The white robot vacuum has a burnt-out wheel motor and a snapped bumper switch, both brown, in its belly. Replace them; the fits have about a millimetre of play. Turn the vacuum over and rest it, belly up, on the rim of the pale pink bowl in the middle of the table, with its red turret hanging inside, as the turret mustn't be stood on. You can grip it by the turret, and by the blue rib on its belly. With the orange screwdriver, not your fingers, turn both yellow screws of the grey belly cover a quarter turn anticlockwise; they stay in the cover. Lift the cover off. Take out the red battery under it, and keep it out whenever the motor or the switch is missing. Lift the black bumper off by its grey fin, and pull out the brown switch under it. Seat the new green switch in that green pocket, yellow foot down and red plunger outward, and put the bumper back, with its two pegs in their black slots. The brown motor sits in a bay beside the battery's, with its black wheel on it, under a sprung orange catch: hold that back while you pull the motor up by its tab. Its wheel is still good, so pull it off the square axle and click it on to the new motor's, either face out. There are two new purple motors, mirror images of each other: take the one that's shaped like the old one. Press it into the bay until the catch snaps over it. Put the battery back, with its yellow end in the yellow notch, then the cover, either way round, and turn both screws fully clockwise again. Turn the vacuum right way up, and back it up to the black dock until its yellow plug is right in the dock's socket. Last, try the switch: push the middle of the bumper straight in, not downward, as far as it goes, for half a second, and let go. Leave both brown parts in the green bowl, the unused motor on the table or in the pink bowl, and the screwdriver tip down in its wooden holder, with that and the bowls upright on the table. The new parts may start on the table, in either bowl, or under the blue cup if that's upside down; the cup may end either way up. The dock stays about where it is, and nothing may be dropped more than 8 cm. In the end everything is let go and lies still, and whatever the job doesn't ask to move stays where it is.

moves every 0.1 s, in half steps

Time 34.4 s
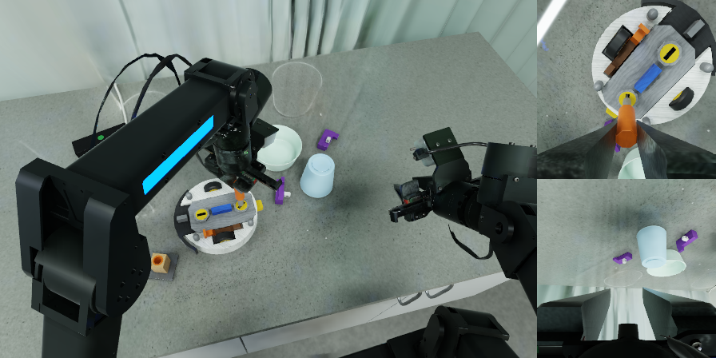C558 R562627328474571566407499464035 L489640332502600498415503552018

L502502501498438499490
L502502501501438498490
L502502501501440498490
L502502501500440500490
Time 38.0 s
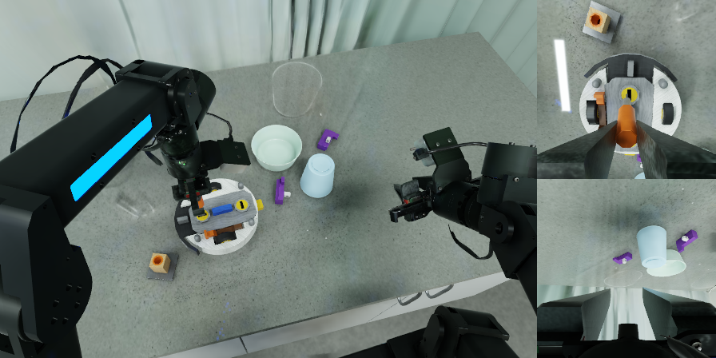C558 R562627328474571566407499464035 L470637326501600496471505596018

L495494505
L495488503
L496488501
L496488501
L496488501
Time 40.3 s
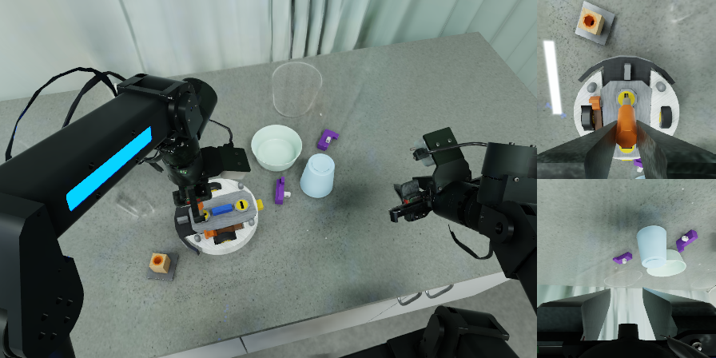C558 R562627328474571566407499464035 L469639326499600501471499596018

L500506500
L500506500
L500506500
L500506500
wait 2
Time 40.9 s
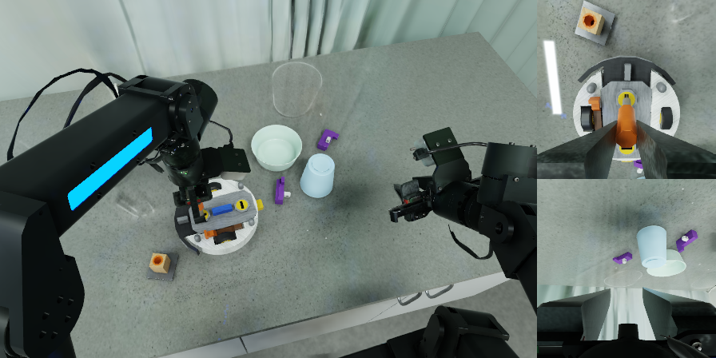C558 R562627328474571566407499464035 L469640326499600501470499595018

hold
L500502500500482500490
L500502500500466500490
L501500498500452500490
L501500498500444500490
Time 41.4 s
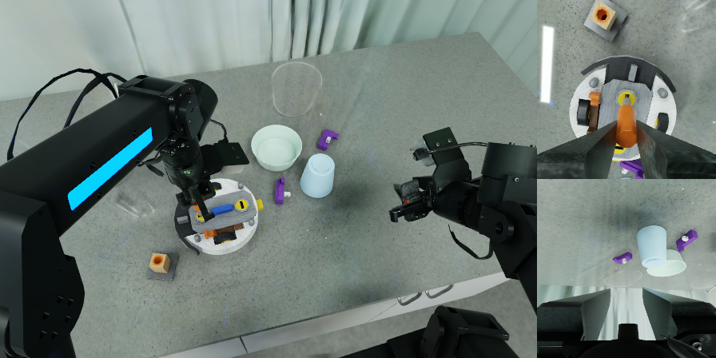C558 R562627328474571566407499464035 L469640326499600500451499587018

L501502498500442500490
L500502500498442499490
L501500498498442499490
L501500498500440500490
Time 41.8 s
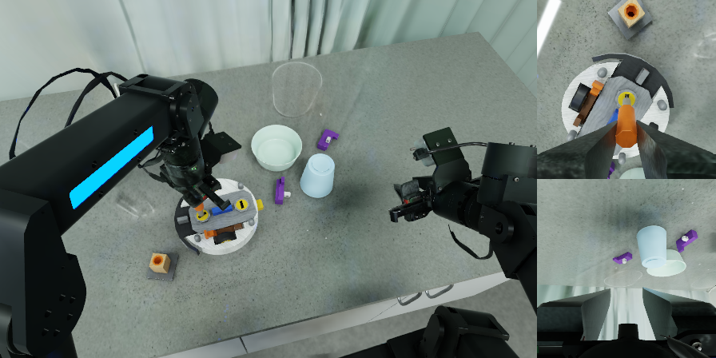C558 R562627328474571566407499464035 L469640326499600500423499564018

L501502498500440500490
L501502498500442500490
L501500498500442500490
L501500498498442501490
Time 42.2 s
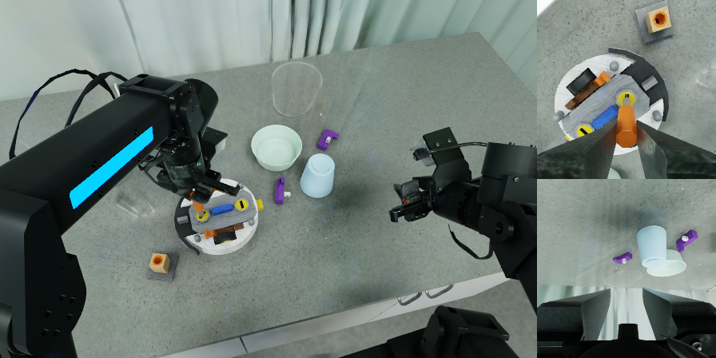C558 R562627328474571566407499464035 L470640326499600500406499533018

L501502498498440501490
L501502498500440500490
L501500498500442500490
L501502498498442499490
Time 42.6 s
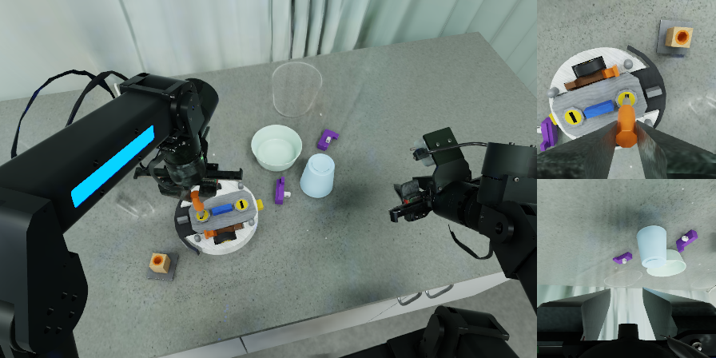C558 R562627328474571566407499464035 L470640326499600499400499498018

L501502498498442499490
L501500498498440499490
L501500498498446501490
L500502500499452502490
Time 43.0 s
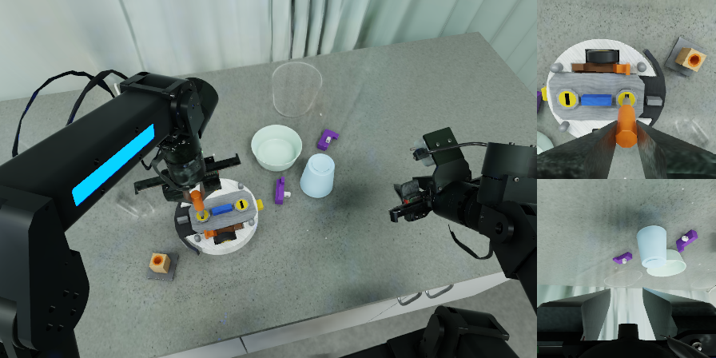C558 R562627328474571566407499464035 L470640326499600498407499464018

L500502500500470500490
L501502498500486500490
L499502498
hold
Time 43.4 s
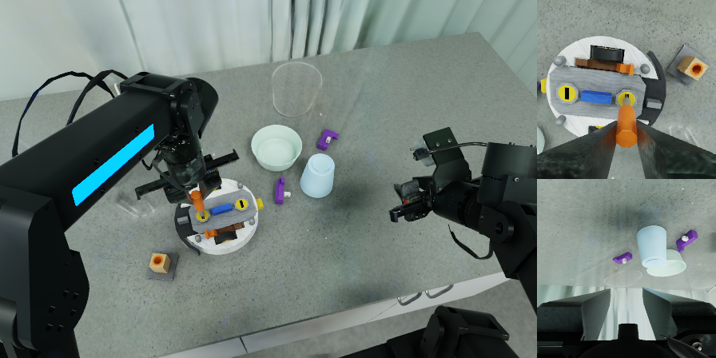C558 R562627328474571566407499464035 L470640326500600498410499456018

hold
L499496498498512501490
L497492495498524501490
L497478495498522501490
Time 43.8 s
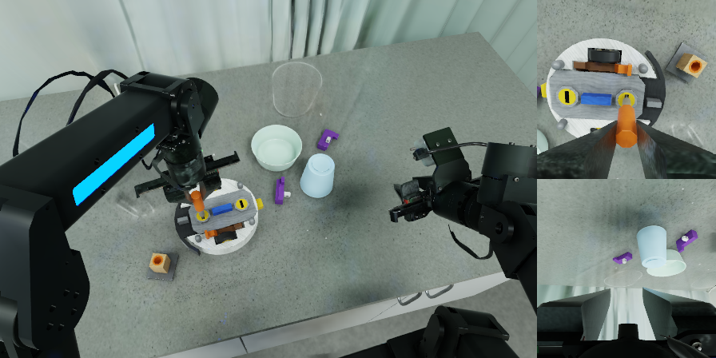C558 R562627328474571566407499464035 L470640325500600498408499462018

L497462495498514501490
L495454495499506502490
L495454496
L477468485504496499490
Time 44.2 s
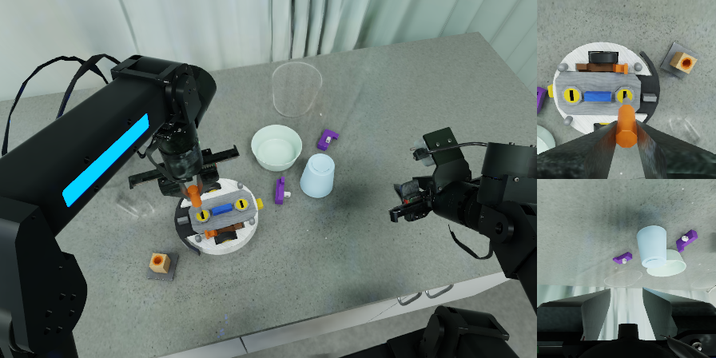C558 R562627328474571566407499464035 L469634324500600497407498464018

L460482471504488499490
L433492449504476501490
L422494435506470502490
L422504437506470502490
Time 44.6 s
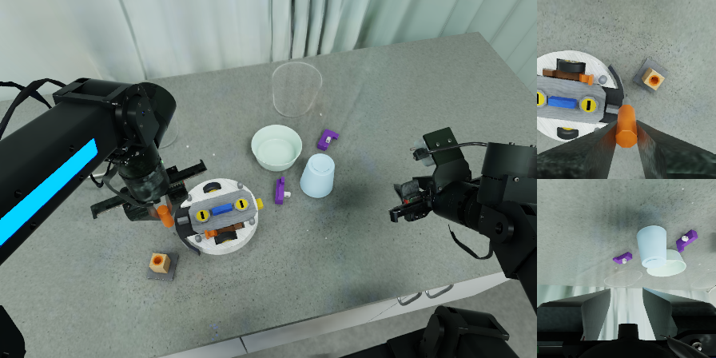C558 R562627328474571566407499464035 L457633312500600497413498450018

L428516445506472502490
L455538469506482502490
L475552487506492502490
L492554500504498501490
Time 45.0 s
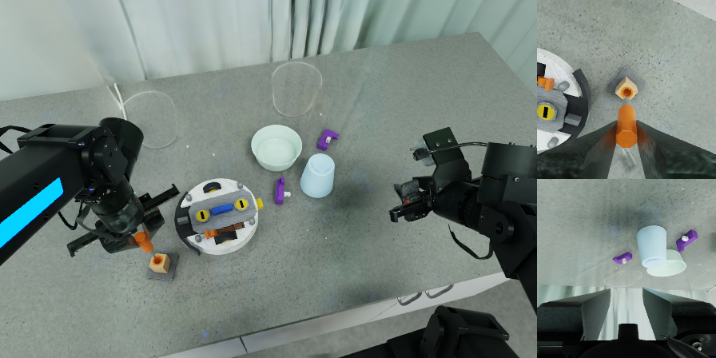C558 R562627328474571566407499464035 L449641305500600497419498441018

L494548500
L497524503
L498504506
L498496508
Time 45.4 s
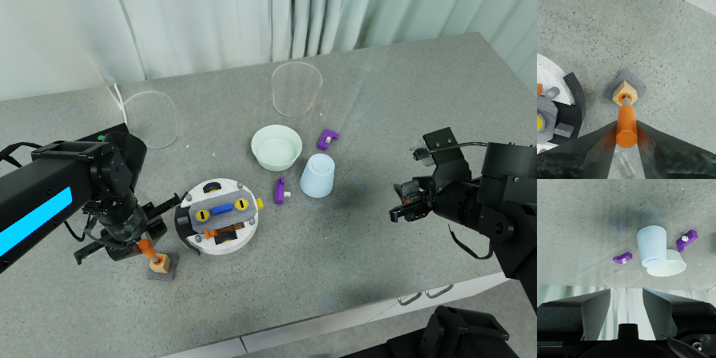C558 R562627328474571566407499464035 L449647305500600497420498440018

L496494505
L496494505
L497496503
L499496504
L499496504
L497496503
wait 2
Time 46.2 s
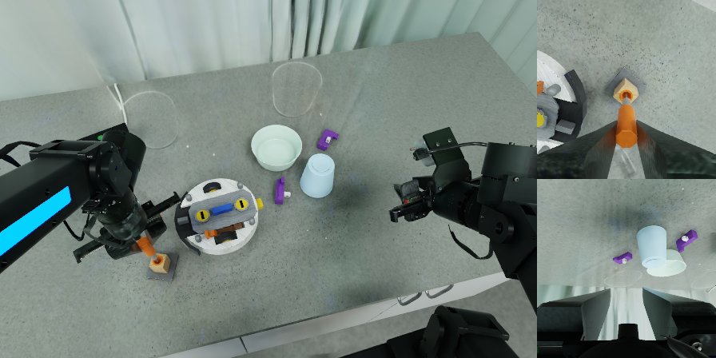C558 R562627328474571566407499464035 L449646305500600498419499441018

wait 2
L499504502502500499490
L496510505505500495490
L497516503505500495490
L502520501
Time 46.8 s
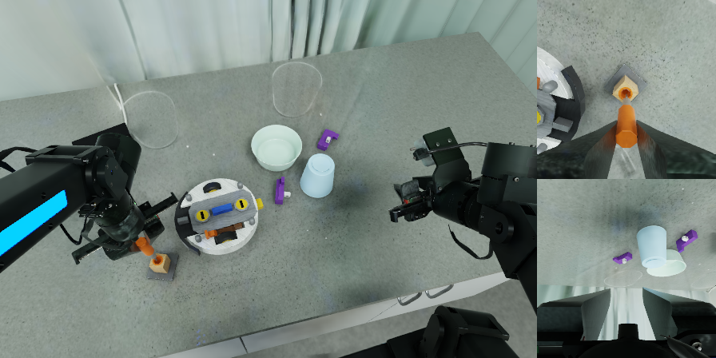C558 R562627328474571566407499464035 L448648306501600501420501441018

L504522501
L503524503
L504534501
L503546503
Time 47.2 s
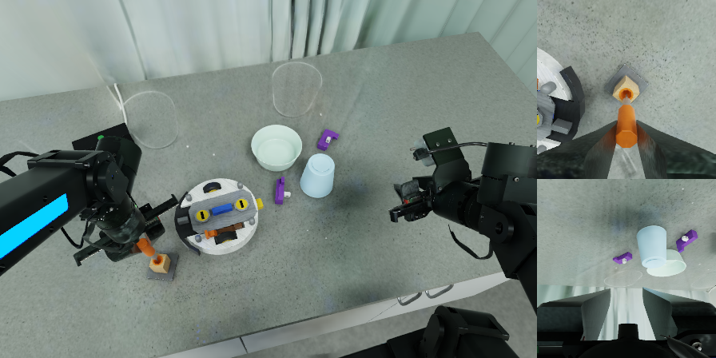C558 R562627328474571566407499464035 L448649306501600502419502441018

L503554503
L504564499499502498490
L510560492495502495490
L500500500500500500490
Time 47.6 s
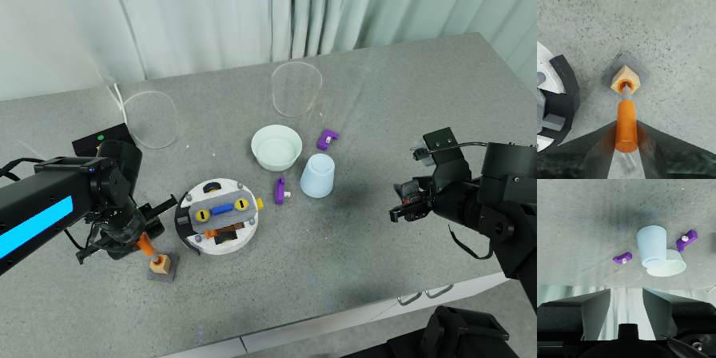C558 R562627328474571566407499464035 L446653308498600506420502440018

L500500500500500500490
L501498496
L502512492
L502512492
L506506485493500496490
L510500478489500495490
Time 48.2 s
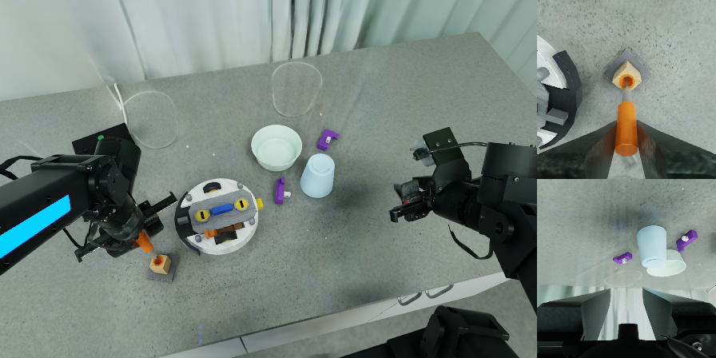C558 R562627328474571566407499464035 L446651309497600506420502440018

L515494475488500492490
L516488479489502493490
L516484488493502494490
L515484490493500494490
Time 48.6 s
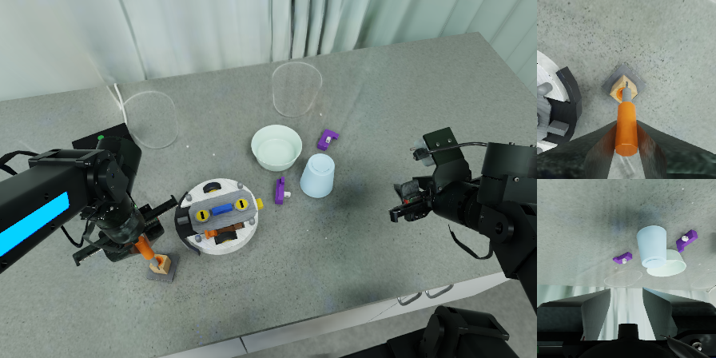C558 R562627328474571566407499464035 L447649305500600500419500441018

L510490492497500495490
L507498496
L505500497
L505502495
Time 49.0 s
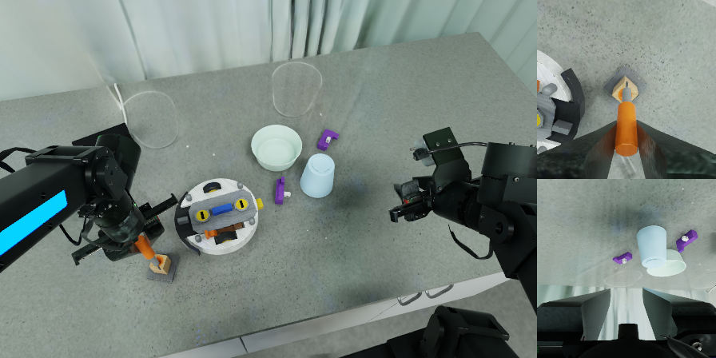C558 R562627328474571566407499464035 L448648305501600500419501441018

L505502495
L505502495
L505502497
hold
hold
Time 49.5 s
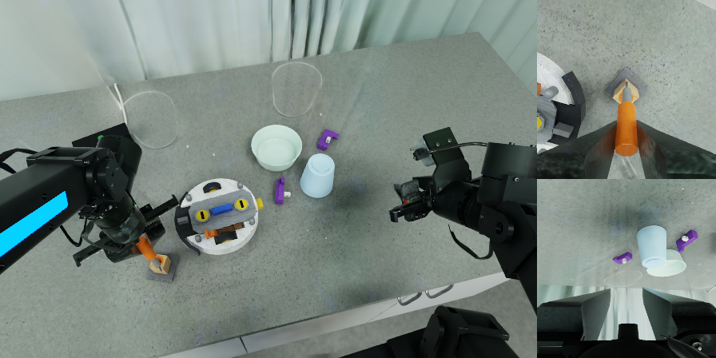C558 R562627328474571566407499464035 L449648305502600499419501441018

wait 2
L495502511519500515490
L492502521540498529490
L492500521545498533490
L495500517544498529490
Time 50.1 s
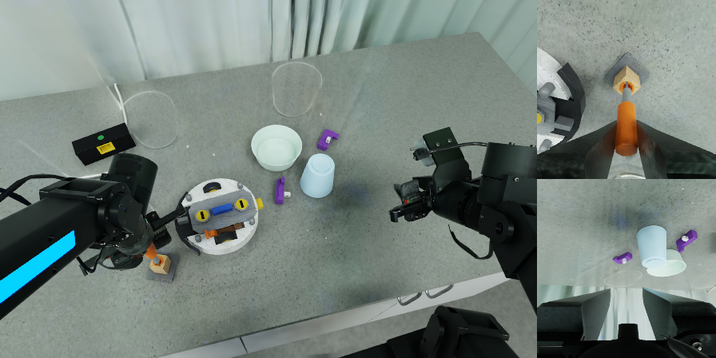C558 R562627328474571566407499464035 L449649305488597519419501442018

L497508510524498517490
L498512508511498507490
L496516507
L496520505
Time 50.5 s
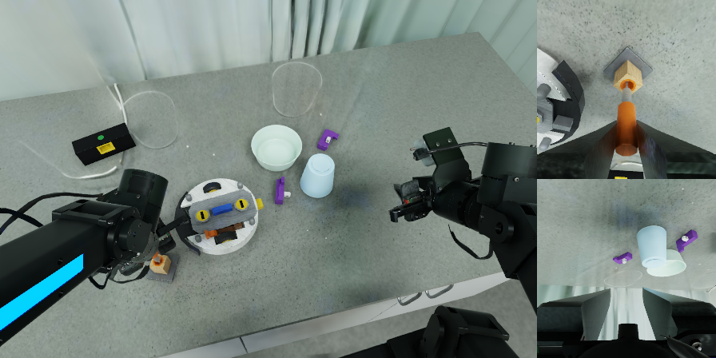C558 R562627328474571566407499464035 L449651306483595525419501442018

L496528505
L498534506
L497536503
L498536501
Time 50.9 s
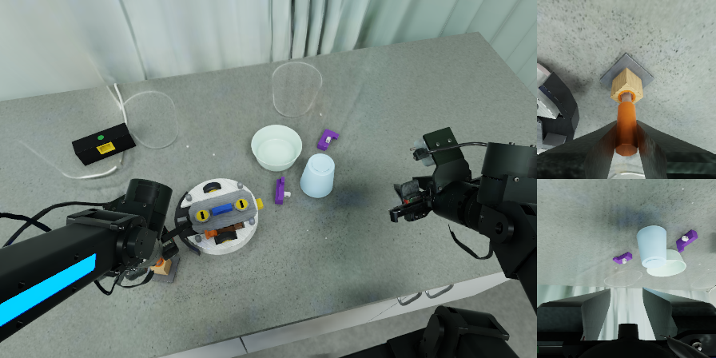C558 R562627328474571566407499464035 L449658305483595525419501442018

L498522501
L497508503
L496500505
L497500503
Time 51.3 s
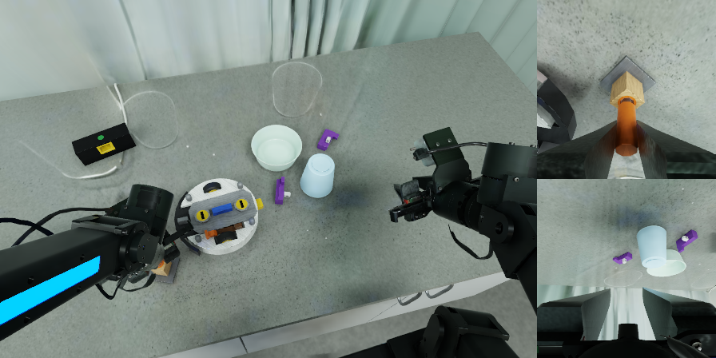C558 R562627328474571566407499464035 L449660305483595525419501441018

L497500503
L497500503
L497500503
hold
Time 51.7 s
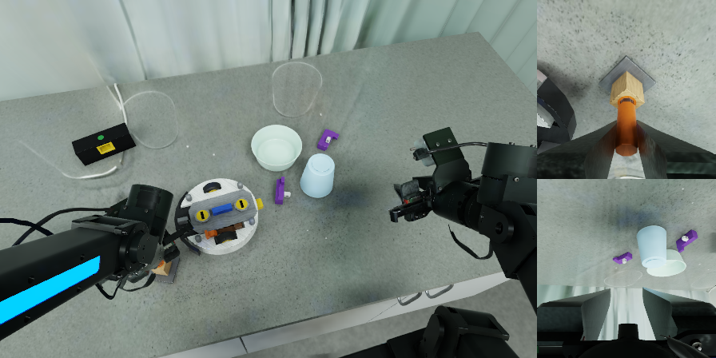C558 R562627328474571566407499464035 L449660305483595526419501441018

hold
hold
R494508509493498494540 L498498501498500501520
R485516519489494489540 L498498501498500501520
R472526534478488482534 L499500498498500499516
